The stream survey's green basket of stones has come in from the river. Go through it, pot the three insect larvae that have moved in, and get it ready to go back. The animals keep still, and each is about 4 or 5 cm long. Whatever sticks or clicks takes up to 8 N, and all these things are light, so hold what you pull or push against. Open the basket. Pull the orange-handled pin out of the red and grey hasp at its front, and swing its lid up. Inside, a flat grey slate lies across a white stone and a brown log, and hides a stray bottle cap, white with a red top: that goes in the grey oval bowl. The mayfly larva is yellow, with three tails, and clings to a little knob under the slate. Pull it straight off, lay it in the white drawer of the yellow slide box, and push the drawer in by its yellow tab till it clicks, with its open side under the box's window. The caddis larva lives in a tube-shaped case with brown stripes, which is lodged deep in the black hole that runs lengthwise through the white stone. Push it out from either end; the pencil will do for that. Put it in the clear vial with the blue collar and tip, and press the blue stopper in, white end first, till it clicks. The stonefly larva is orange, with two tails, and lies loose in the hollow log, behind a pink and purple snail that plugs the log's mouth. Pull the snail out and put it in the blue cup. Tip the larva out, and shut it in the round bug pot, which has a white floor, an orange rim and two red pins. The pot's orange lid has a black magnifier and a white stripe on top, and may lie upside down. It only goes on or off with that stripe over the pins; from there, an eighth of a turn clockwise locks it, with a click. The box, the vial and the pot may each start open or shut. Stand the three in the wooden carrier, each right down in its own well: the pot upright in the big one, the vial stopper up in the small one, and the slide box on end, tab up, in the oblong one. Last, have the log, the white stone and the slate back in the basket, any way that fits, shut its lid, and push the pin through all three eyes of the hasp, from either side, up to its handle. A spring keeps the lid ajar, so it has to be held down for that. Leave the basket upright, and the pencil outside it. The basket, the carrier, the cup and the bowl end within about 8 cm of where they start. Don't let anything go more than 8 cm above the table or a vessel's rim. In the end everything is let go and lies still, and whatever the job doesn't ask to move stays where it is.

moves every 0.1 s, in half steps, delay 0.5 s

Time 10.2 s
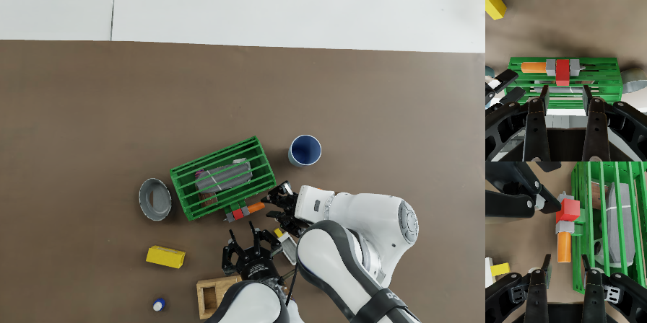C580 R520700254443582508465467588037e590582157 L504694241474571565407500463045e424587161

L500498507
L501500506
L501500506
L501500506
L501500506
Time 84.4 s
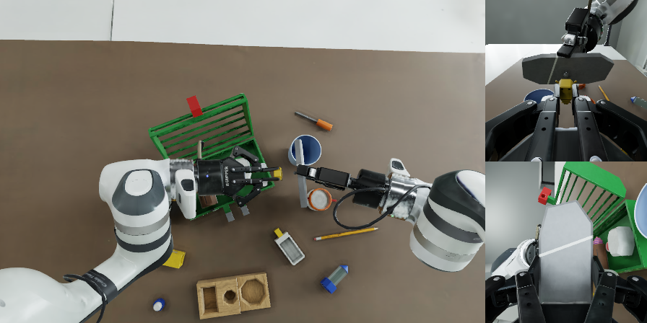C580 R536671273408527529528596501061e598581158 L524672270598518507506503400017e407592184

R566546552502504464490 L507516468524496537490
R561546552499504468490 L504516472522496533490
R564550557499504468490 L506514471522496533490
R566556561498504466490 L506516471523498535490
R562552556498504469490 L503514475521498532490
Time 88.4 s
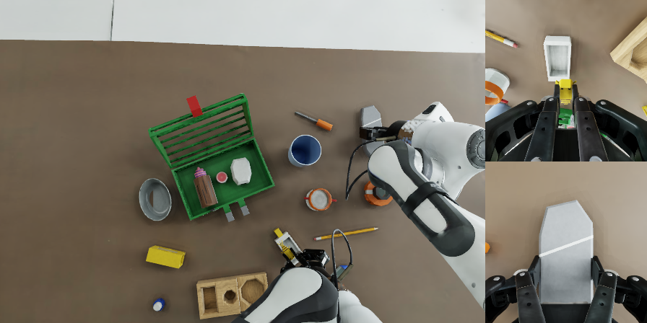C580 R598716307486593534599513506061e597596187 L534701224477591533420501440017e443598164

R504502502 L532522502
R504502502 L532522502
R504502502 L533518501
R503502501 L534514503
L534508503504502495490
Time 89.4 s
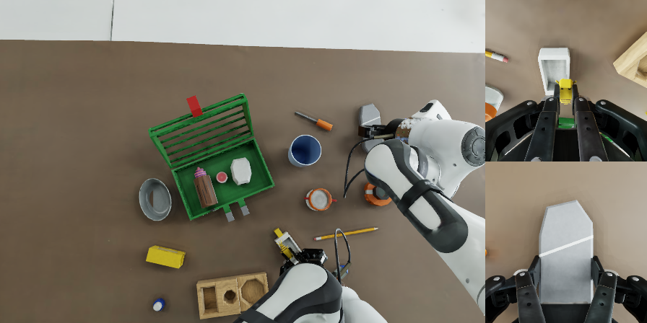C580 R598717309487593534599512505061e596597188 L534708223474591532419498441017e447601165

L514502501
L513502502
L510502501
L510502501
L510502501
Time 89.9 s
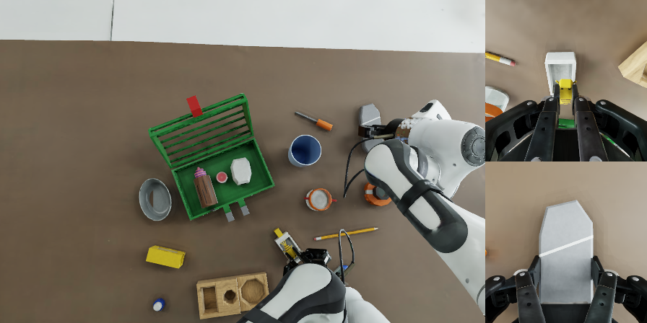C580 R598717309487593534599512505061e596597188 L537709223475591533418498442017e448602165

L508500502
L507500500
L507502500
L507502500
L507502500
L507502500
L507502500
L507500500
L504500500
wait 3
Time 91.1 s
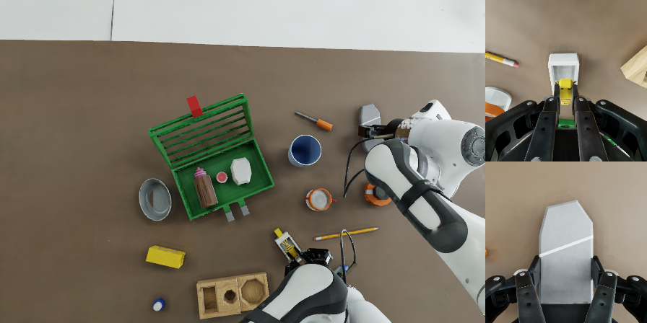C580 R598717309487593534599512505061e596597188 L538709224475591534418499442016e449603165

hold
R500502500500500500520 L502510499
R500502500500500500520 L503520498
R501490495500500500520 L502520499
R504478491500500500514 L502516499
R504466491 L500508500
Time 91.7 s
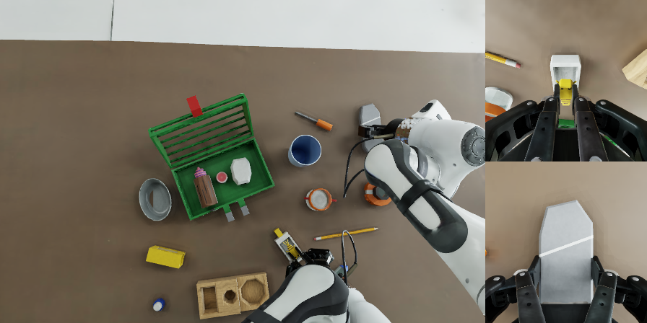C580 R598717309487593534599512505061e596597188 L538709224476591534419500442016e449603165

R503464489
R499460487
R499458482
R499458479
R499458475
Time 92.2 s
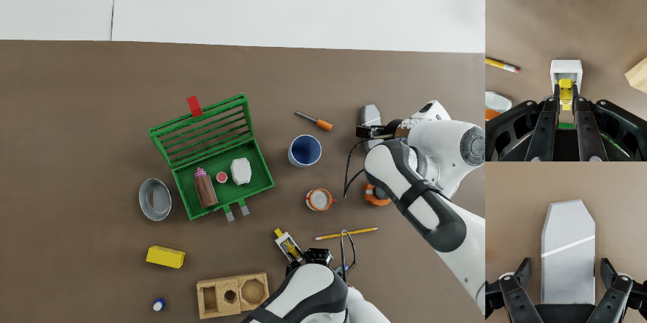C580 R598718309487593534599512505081e596597188 L539712224476591534419500442016e450604165

R497458472
R498462469
R496468470
R496474470
R495478473
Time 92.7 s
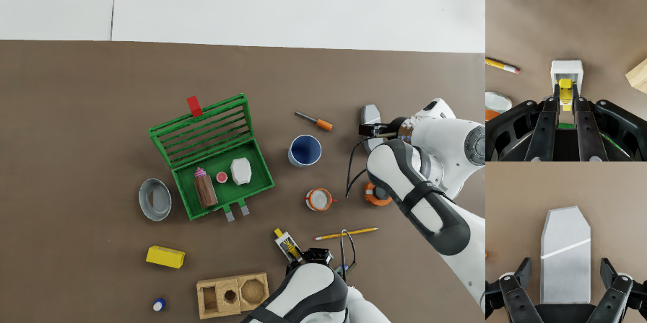C580 R599715310488593535599511505081e596596187 L539712224476591534419500442016e450604166

R495480475
R495480475
R495480475
R495480475
R496480477
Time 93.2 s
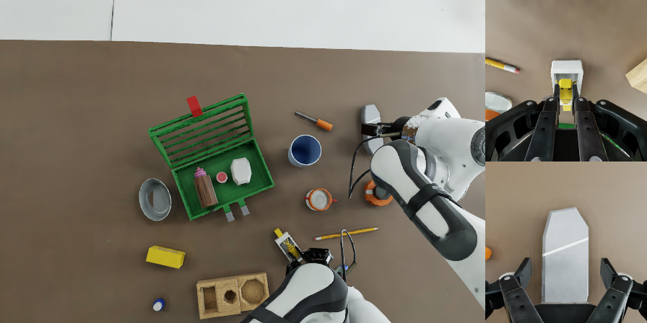C580 R599712309488593536599511505081e596595185 L539712224476591534419500442016e450604166

R496478477
R497480479
R498482480
R499486482
R497488483
R497488483
R498488485
R496486486
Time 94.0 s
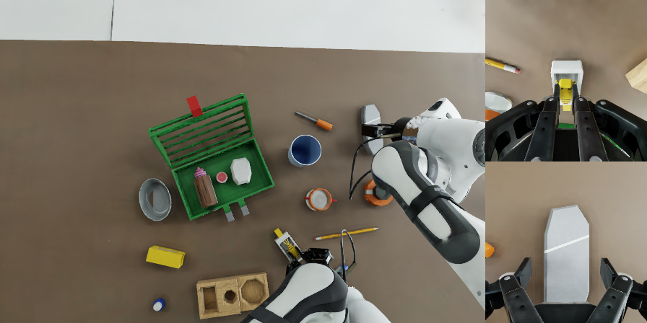C580 R599711308488593535599511505081e596594185 L539712224476591534419500442016e450604166

R496486486
R496486486
R496486486
R496486486
R497488488
R498490489
R500496493
R502500496
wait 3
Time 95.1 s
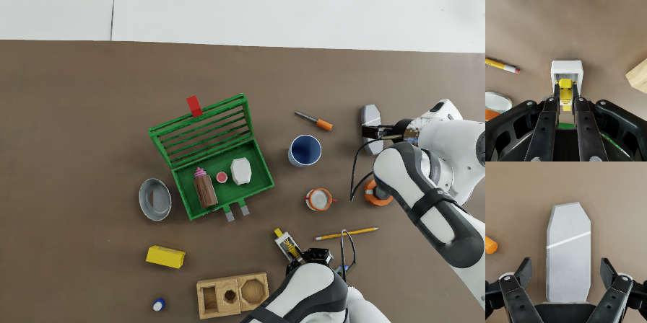C580 R599710307487593534599512505081e596593183 L539712224476591534419500442016e450604165

hold
hold
hold
hold
hold
L497500499
L496500498
L496500498
L496500498
L496500498
L496500498
L496500498
L496500498
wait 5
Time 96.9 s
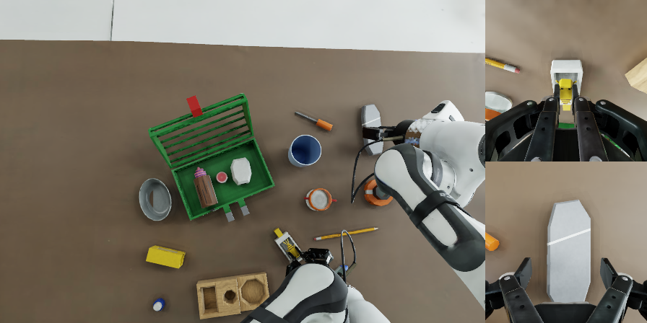C580 R599709306487593534599512505081e597592182 L539711223476591534419500442016e450604165

L500500500500500500515
L501500502500500500515
L501500502500500500515
L501500502500500500510
L501500502
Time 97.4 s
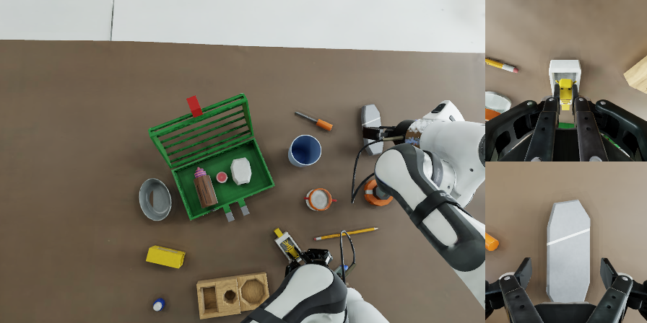C580 R599709306487593534599512505081e597592182 L538711223476591534419500442016e450604165

hold
L501500502
hold
hold
hold
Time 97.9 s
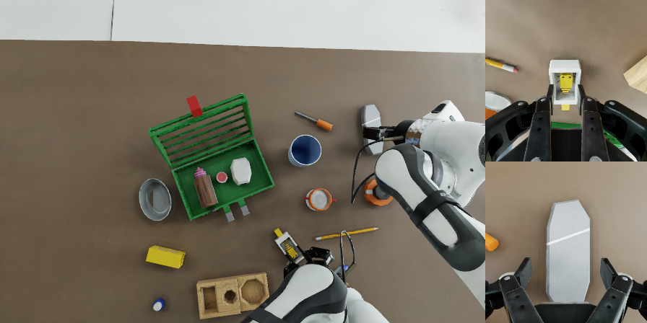C580 R599709306487593534599512505081e597592182 L538711223476591534419500442031e450604165

hold
L499472503499498498500
L498442504
L474410527497486490500
L454390548491474482500
L437408563488466477509
L427436565486464476509
L424466560485468479509
L448492533485478483500
L456506531487478482500
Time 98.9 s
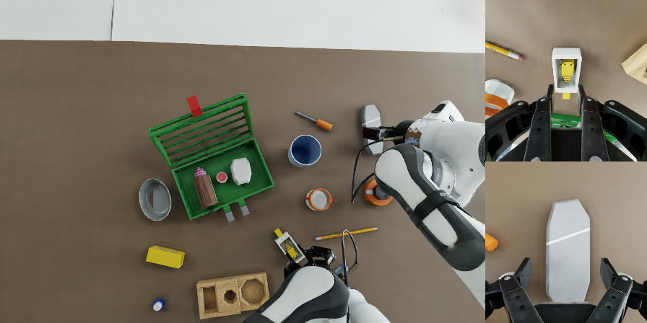C580 R599709306487593534599512505081e597593182 L537704226476591535420503440031e447601165

L458512535487478482500
L452512548488474479500
L461510540489478481500
L456506543489476481508
L456506543488476479508
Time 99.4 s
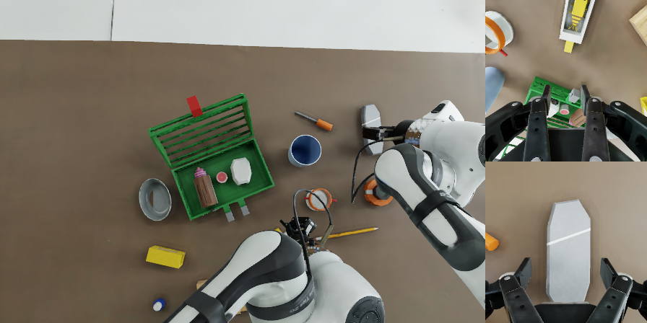C580 R599709306487593534599512505081e597593182 L524691240480594527434508425040e436594166

L451506550488474479508
L461506540489478481500
L458510543487478482500
L459512545487478482500
L456514552486476480500
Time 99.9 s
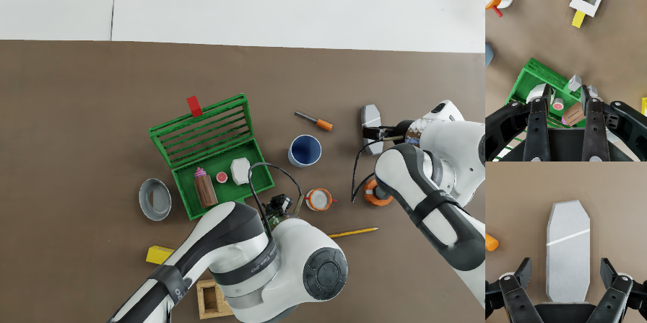C580 R599709306487593534599512505081e597593182 L515692249484597520446509416044e432593169

L455526557486474480500
L454538560486474480500
L470540548490480483500
L480554545488480484500
L490560538488482484500
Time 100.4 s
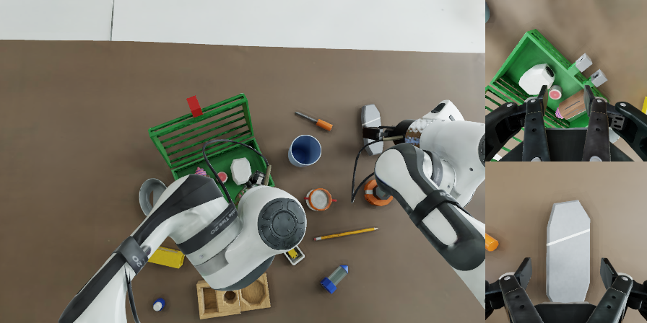C580 R599709306487593534599512505081e597593183 L504693259488598513462508408048e428592172

L494562536488482484500
L501552532492486486500
L508548525493492488500
L516542519496494489500
L520540514497496490500
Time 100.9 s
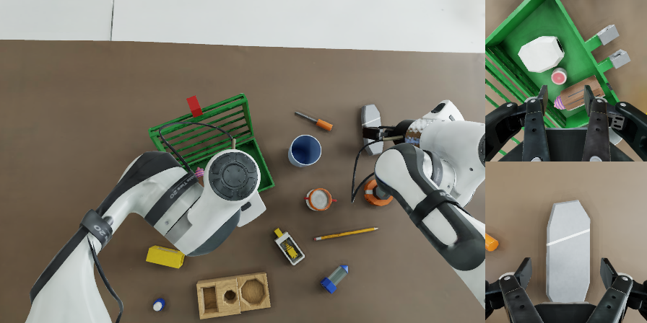C580 R599709306487593534599512505081e597593183 L493697268493600506478504402048e426593176

L520538514497498490500
L517536513497498490500
L517534513497496490500
L515534514497496490500
L514534512497496490500
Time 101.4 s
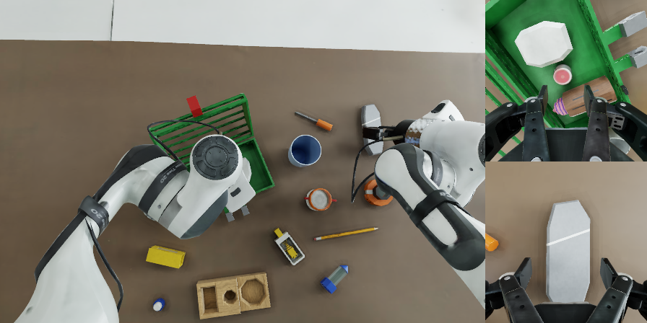C580 R599709306487593534599512505081e597593183 L490705272496600502486501401048e426596180

L516530511497498490500
L516524511498498492500
L517518509498498492500
L517514509498498492500
L517512509499498491500
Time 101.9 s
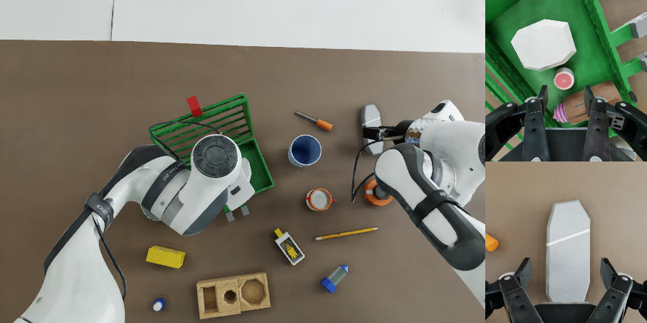C580 R599709306487593534599512505081e597593183 L490709273496600501487501401048e427597182

L517512509499498491500
L517514509498498492500
L516514507498498492500
L516514507498498492500
L516514507498498492500
L516514507498498492500
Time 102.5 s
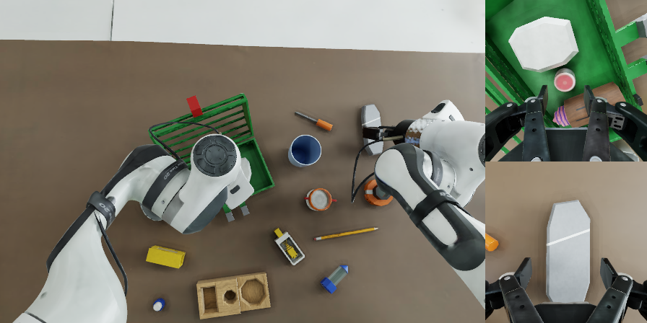C580 R599709306487593534599512505081e597593183 L490710273496600501487501401048e428598183

L516514507498498492500
L514512508498500492500
L511510507
L509504504
L509500504
L508498502
L508496502
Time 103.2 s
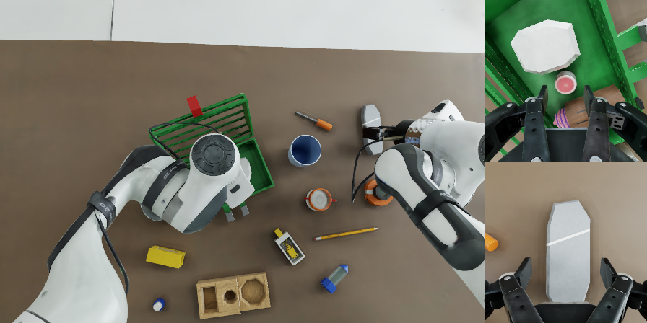C580 R599709306487593534599512505081e597593183 L491711273498600501489501401048e428598183

L508496502
L508496502
L508496502
L508496502
L507496503
L505498504
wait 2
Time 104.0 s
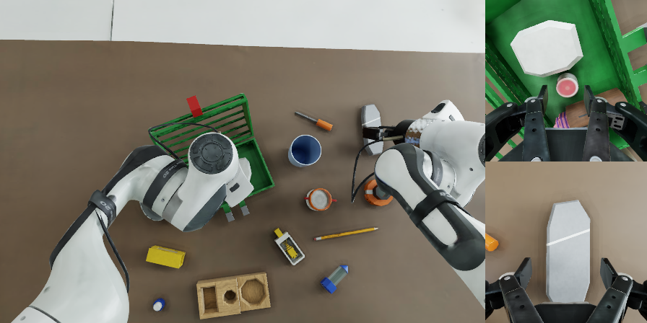C580 R599709306487593534599512505081e597593183 L491713274500600500489500401048e428599184

hold
hold
L502510499
L501516497
L501520497
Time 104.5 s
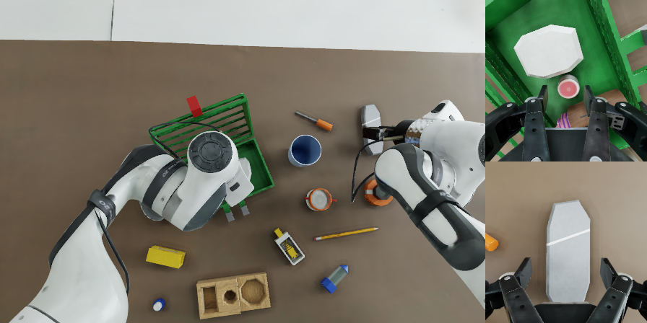C580 R599709306487593534599512505081e597593183 L492712274501600500488500401048e428599184

L500520500
L500520500
L500520500
L499516498
L499510498
L499504498
hold
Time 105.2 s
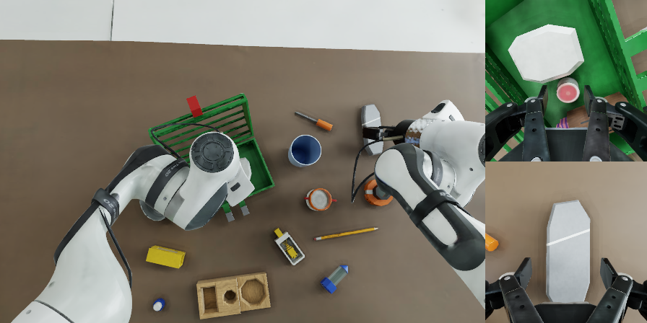C580 R599709306487593534599512505081e597593183 L492715274500600500487500401048e429600185

hold
hold
hold
hold
L498498497
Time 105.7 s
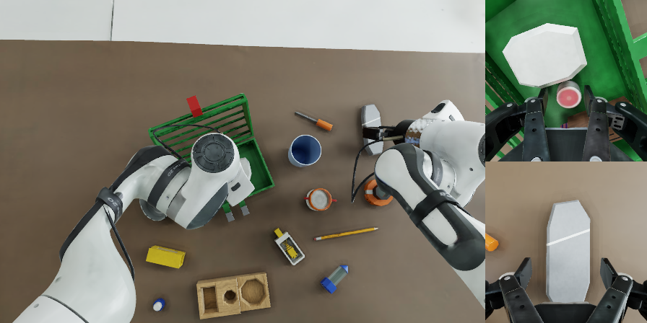C580 R599709306487593534599512505081e597593183 L492717274500600500487500401048e429601186

L498498497
L497500495
L497500495
L497500495
L497500495
L497500495
L497498495
L498498497
L498496497
L498496497
L498496497
L498496497
L498496497
L498496497
L498496497
L498496497
L496496498500498500460
L497496499500498500460
L499496498500498500460
L500498500500498500466
L500498500500498500469
L500500500500498500470
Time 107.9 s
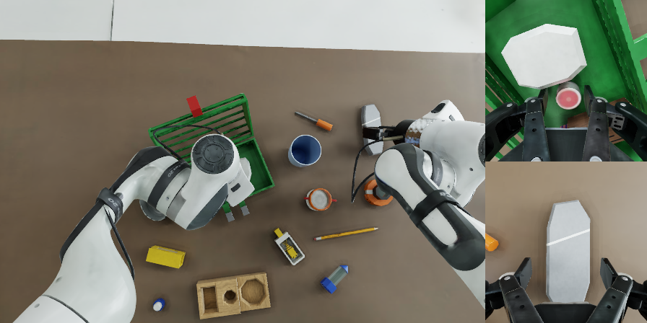C580 R599709306487593534599512505081e597593183 L492718274501600500487500401048e429601186

L499468498500498500469
L497436499
L483408494501500502490
L466392486
L439408476498504504490
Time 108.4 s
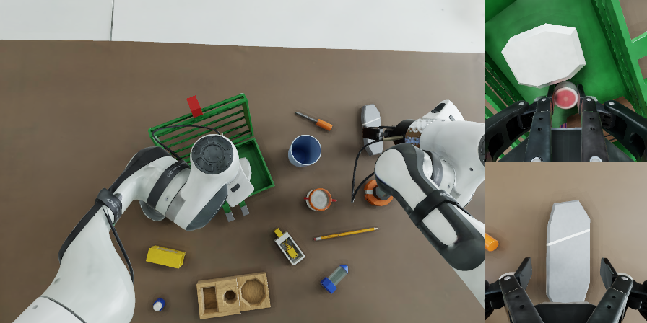C580 R599709306487593534599512505081e597593183 L492717274501600500488500401030e429600185

L416432469498506504490
L401456463496508505490
L418476468496506505490
L418488465496506505490
L416494464498506504490
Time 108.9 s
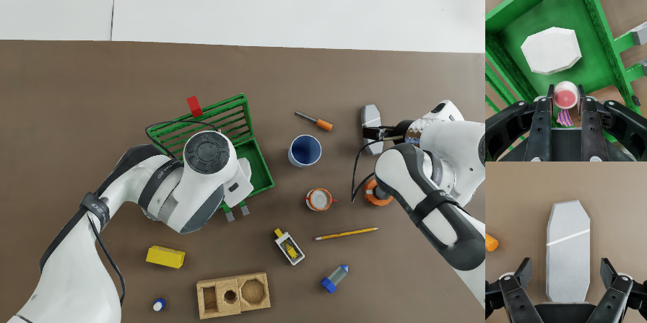C580 R599709306487593534599512505081e597593183 L491706274502600501488502401030e426596181

L407498465499508503490
L424496473499506503490
L422500474501506502490
L421504473501506502490
L411510472503508501490
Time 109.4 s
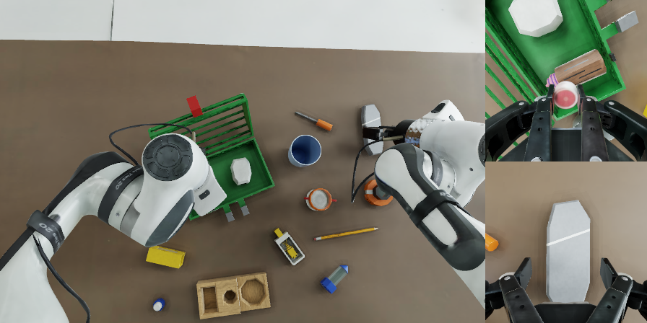C580 R599709306487593534599512505081e597593183 L477698269501600500485501401030e417589174

L427508479503506501490
L429520479503506501490
L438532481
L440540482
L453532488
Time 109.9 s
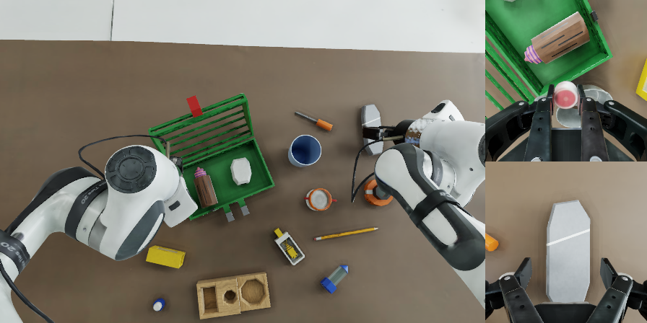C580 R599709306487593534599512505081e597593183 L463699264500600499482499402030e411585168

L469532495
L485528502
L493528504
L495530508
L497530511
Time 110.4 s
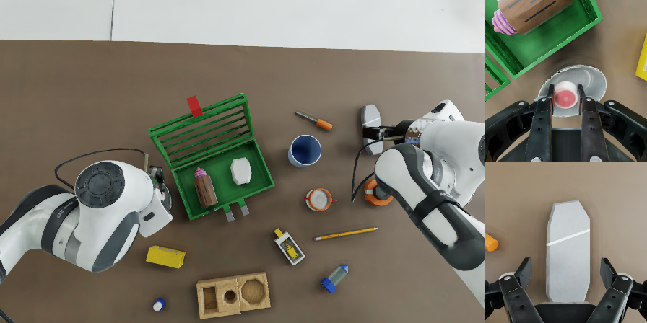C580 R599709306487593534599512505081e597593183 L451705259500600499481499402030e408583164

L498524513
L500524516
L501524518
L501526518
L501528518
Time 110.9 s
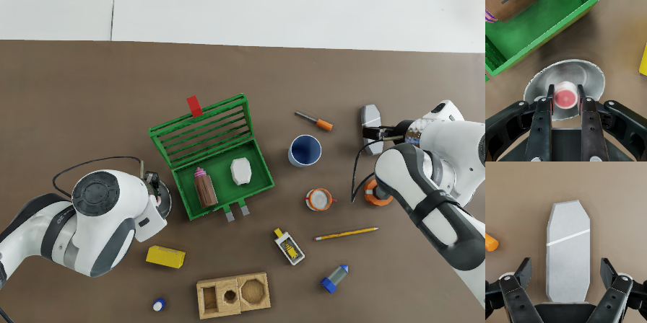C580 R599709306487593534599512505081e597593183 L448710257501600500481500402030e407583164

L500526516
L500520516
L500514516
L501508518
L501508518
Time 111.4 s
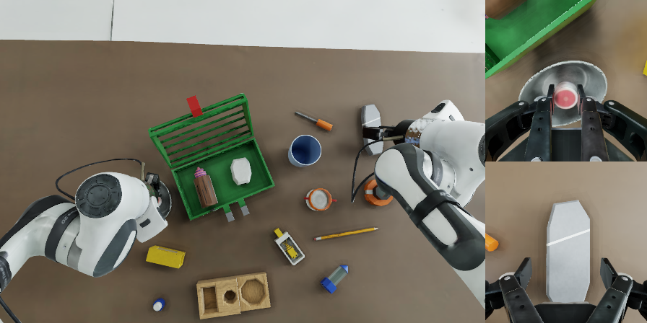C580 R599709306487593534599512505081e597593183 L448713257501600500481500402030e408584165

L500506516
L500506516
L500506516
L502504515
L502504515
